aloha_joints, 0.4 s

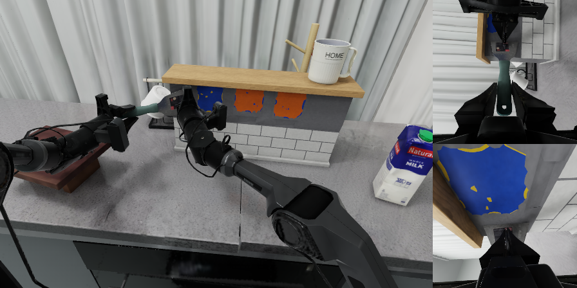R joints 46 138 -126 75 -26 20, 525 159 189, 91 42 3, 2 2 -100, 0. L joints 15 94 -51 57 -56 43, 458 292 184, 92 -40 0, -2 -3 -100, 27. Camera -103 -1 503, 81 8 -58, 11 -99 2
[0.266, 1.647, -0.885, 0.993, -0.982, 0.743, 0.27, 0.806, 2.412, -2.206, 1.317, -0.461, 0.340, 0.00]

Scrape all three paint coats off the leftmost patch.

[0.228, 1.600, -0.902, 1.009, -0.948, 0.723, 0.00, 0.787, 2.409, -2.228, 1.344, -0.425, 0.314, 0.00]
